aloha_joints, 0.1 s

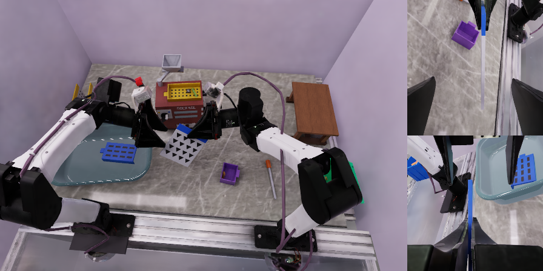R joints 28 94 56 32 -71 23, 251 23 235, -19 98 -4, 86 14 -49, 4. L joints -8 80 63 -45 71 31, 244 112 227, 2 -96 -28, -87 -15 46, 85. Camera -104 -37 849, 49 3 -87, 7 -100 1
[-0.140, 1.398, 1.104, -0.779, 1.247, 0.536, 0.99, 0.491, 1.647, 0.979, 0.551, -1.247, 0.403, 0.04]

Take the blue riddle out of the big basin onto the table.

[-0.052, 1.513, 1.252, -1.292, 1.171, 1.073, 1.00, 0.482, 1.638, 0.967, 0.556, -1.259, 0.405, 0.00]
